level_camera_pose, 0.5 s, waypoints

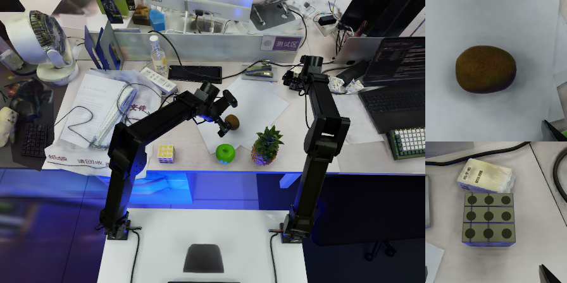R 397 813 717, 19 73 65, 96 0 -27, 83. L 50 818 520, 47 84 27, 52 -1 -86, 87. Camera 911, 2 89 46, 100 -2 0
R599703429519573565596500473083 L512704380547584527552499414087

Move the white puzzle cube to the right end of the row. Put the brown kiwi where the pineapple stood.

R603716443519573565596500472077 L524721387546584530557499418088
